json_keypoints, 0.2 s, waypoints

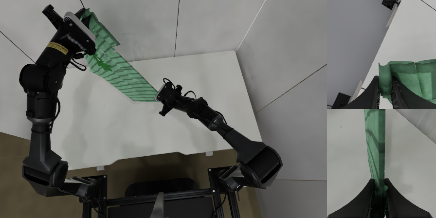R 346 -36 236, 49 55 -67, 80 -59 11, 9. L 447 163 596, 95 -29 -10, -23 -46 -86, 12. Camera 19 -30 983, 34 -2 -94, -6 -100 0
{"right": {"points": [286.5, -102.0, 317.1, 334.2, -27.6, 234.6, 357.3, -44.5, 237.8]}, "left": {"points": [333.4, 198.6, 608.0, 443.8, 156.1, 582.3, 451.2, 170.5, 609.4]}}

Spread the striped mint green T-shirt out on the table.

{"right": {"points": [287.0, -103.7, 318.1, 338.9, -32.4, 236.2, 354.9, -44.1, 238.5]}, "left": {"points": [335.3, 199.1, 606.7, 447.0, 159.2, 586.0, 451.6, 168.3, 603.2]}}
